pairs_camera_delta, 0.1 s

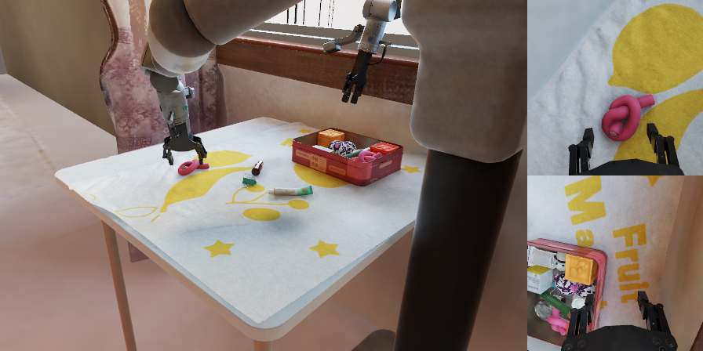R 258 -229 1136, -26 92 30, 59 -9 80, 56. L -196 -39 963, 1 68 74, 100 -1 0, 68. Camera 384, 0 -92 -40

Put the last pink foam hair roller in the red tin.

R: grip=+1 | L: position x=+0 y=+9 z=+7 rotation rx=-0.3 ry=+0.0 rz=+0.1 grip=+1
